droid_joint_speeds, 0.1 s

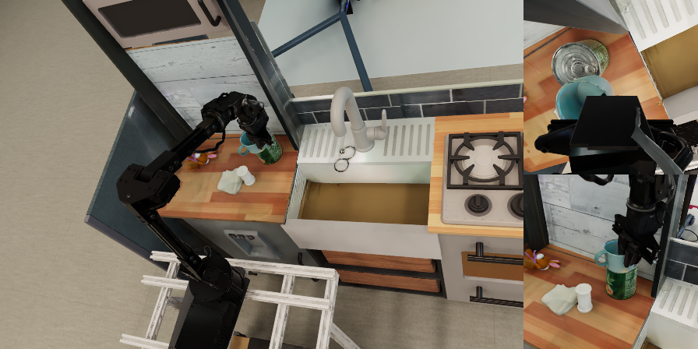R joints -7 7 13 9 67 11, 322 -17 127, 6 13 -99, -38 -92 -15, 6. Camera -152 -516 860, 41 49 -77, 31 -87 -38

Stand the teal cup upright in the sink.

[-0.27, -0.02, 0.05, 0.00, -0.03, -0.12, 1.00]
